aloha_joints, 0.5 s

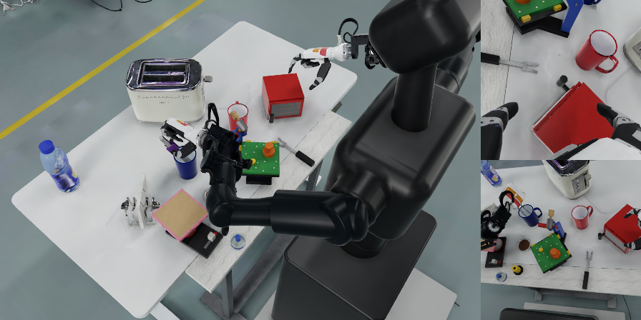R joints 18 -67 45 103 -72 -7 -3, 404 -278 199, 19 64 -74, 97 1 26, 80, tips -15 81 203, -18 183 213, -23 117 143, -43 121 142, -62 127 142. L joints -64 16 -5 -69 133 -28 36, 562 176 149, 35 52 -77, 86 -50 5, 19, tips 1 126 182, 6 172 183, 14 135 130, 34 139 128, 53 146 128. Camera -84 644 1135, 37 -46 -81, -78 -63 0
[-1.122, 0.281, -0.095, -1.209, 2.313, -0.481, 0.621, 0.20, 0.001, 0.126, 0.182, 0.006, 0.172, 0.183, 0.014, 0.135, 0.130, 0.034, 0.139, 0.128, 0.053, 0.146, 0.128, 0.316, -1.176, 0.779, 1.791, -1.257, -0.130, -0.051, 0.76, -0.015, 0.081, 0.203, -0.018, 0.183, 0.213, -0.023, 0.117, 0.143, -0.043, 0.121, 0.142, -0.062, 0.127, 0.142]

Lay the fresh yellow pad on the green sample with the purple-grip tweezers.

[-1.092, 0.246, -0.078, -1.154, 2.332, -0.441, 0.629, 0.19, 0.001, 0.126, 0.182, 0.006, 0.172, 0.183, 0.014, 0.135, 0.130, 0.034, 0.139, 0.128, 0.053, 0.146, 0.127, 0.316, -1.176, 0.779, 1.791, -1.257, -0.130, -0.051, 0.81, -0.015, 0.082, 0.203, -0.018, 0.182, 0.213, -0.023, 0.117, 0.143, -0.043, 0.121, 0.142, -0.062, 0.127, 0.142]
